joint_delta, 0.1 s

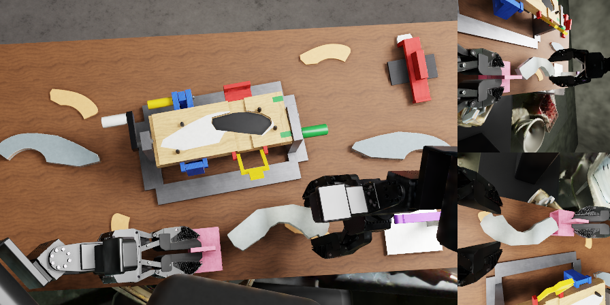R joints -101 -76 127 -143 -39 37 30, 229 -145 294, -9 47 -88, 99 9 -5, 54. L joints 27 63 -15 -140 15 19 -40, 194 58 297, 3 -82 -57, -100 -4 0, 7. Camera 163 0 1266, 20 -1 -98, -6 -100 0

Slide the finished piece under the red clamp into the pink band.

R503481588483538475416485 L500500500500500500500496
